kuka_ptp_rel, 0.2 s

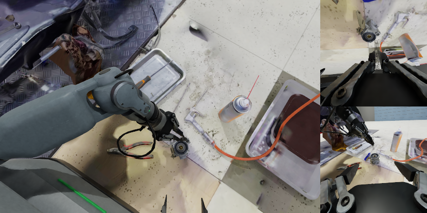R joints -124 67 36 97 13 30 -20, 172 -247 179, 82 39 -42, 43 -90 0, 101. L joints 63 -89 0 -90 -134 -19 -64, 320 -163 159, 6 -66 -75, 100 -1 9, 11. Camera 220 -132 750, 26 14 -96, 50 -87 1

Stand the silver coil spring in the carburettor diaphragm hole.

L: PTP_REL {A1 -0.20, A2 1.93, A3 2.06, A4 0.40, A5 -5.97, A6 -2.94, A7 3.66}
L: GRIP(3.5)
